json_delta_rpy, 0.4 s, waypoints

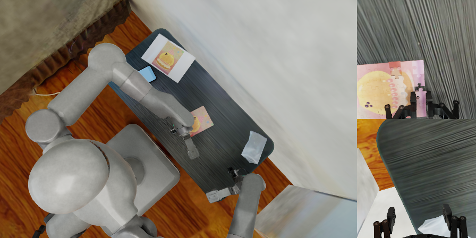R 377 -344 104, 0 0 -100, 23 97 0, 70. L 351 -29 19, 0 0 -100, -97 25 0, 14. Camera 263 -116 1330, 8 9 -99, 75 -66 0

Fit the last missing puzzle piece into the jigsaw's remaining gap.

{"right": {"position": {"x": -0.1, "y": 0.0, "z": 0.2}, "grip": 1.00}, "left": {"position": {"x": -0.4, "y": -3.2, "z": -0.2}, "rotation": {"roll": 0.1, "pitch": 0.0, "yaw": 0.9}, "grip": 0.15}}
